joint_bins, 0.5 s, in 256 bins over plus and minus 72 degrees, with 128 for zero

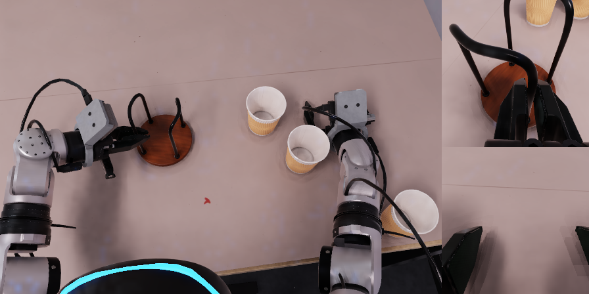R joints -38 -27 -15 44 10 9 17, 416 -303 19, 93 -3 -36, -2 -100 5, 82. L joints -55 33 -15 35 -11 14 -70, 370 52 73, 25 -87 -43, -96 -28 1, 6. Camera 70 -41 678, 39 -6 -92, -14 -99 0

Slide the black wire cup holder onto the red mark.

128 128 128 128 128 128 128 255 145 133 132 73 122 167 140 0
